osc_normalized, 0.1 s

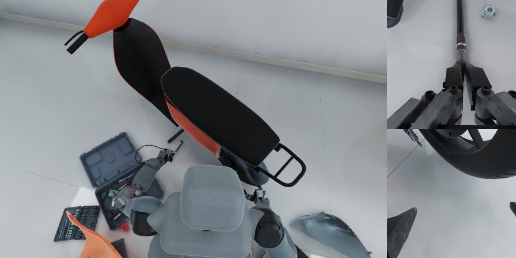R 306 -343 96, 79 19 -59, 24 -97 1, 101. L 561 239 16, 62 -33 -72, -47 -88 0, 6. Camera -94 38 1515, 52 3 -86, 6 -100 0

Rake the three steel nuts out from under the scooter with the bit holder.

[0.000, 0.000, 0.000, 0.000, 0.000, 0.000, -1.00, -0.058, 0.058, -0.004, 0.000, 0.000, 0.000, 1.00]
